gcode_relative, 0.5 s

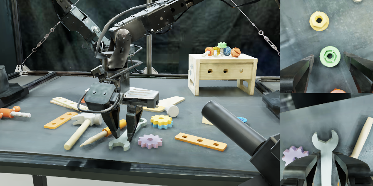R -213 -9 14, 0 0 -100, 21 98 0, 20. L 99 60 18, -17 -47 -86, -94 33 0, 46. Camera -755 -118 270, 95 13 -27, 13 -99 0

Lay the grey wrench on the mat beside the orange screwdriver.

T1 G91 G1 X-1.9 Y-1.1 Z-0.1 A0.2 B0.1 C0.3 S32.3
T2 G91 G1 X-0.1 Y0.9 Z-1.0 A0.2 B0.1 C0.1 S3.2
